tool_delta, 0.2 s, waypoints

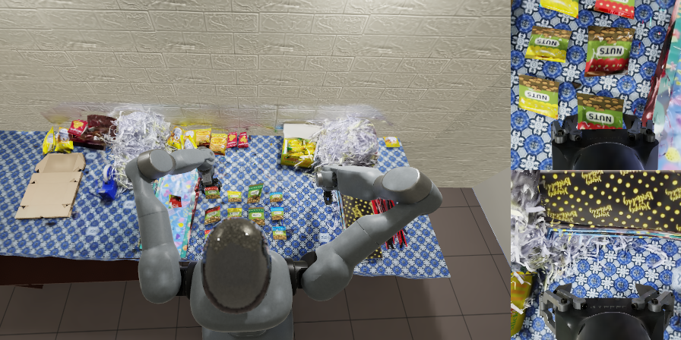R 355 1181 525, 17 97 18, 10 17 -98, 101. L -222 1297 573, 2 99 -13, -98 -1 -21, 75. Camera 1339, 1 88 48, 100 -1 0

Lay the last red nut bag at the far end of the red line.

R500500500500500500500 L495498515494504510494
